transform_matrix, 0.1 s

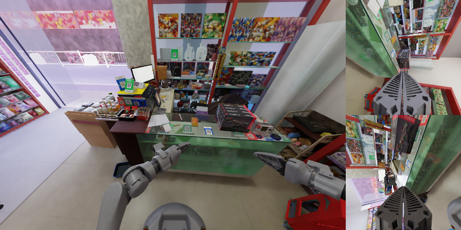R 370 -444 257, 81 42 -41, -36 -19 -91, 0. L 438 -74 254, 67 -70 -24, 16 -18 97, 0. Base. Camera 63 23 743, 81 0 -58, 0 -100 1
right matrix: 0.460 -0.361 0.811 0.370 -0.888 -0.187 0.420 -0.444 0.000 -0.914 -0.406 0.257; gripper: 0.000
left matrix: 0.725 0.163 0.669 0.438 0.688 -0.181 -0.703 -0.074 0.006 0.970 -0.243 0.254; gripper: 0.000
base: 0.000 0.000 0.000

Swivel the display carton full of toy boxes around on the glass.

right matrix: 0.460 -0.361 0.811 0.369 -0.888 -0.187 0.420 -0.444 0.000 -0.914 -0.406 0.257
base: 0.008 -0.003 0.000
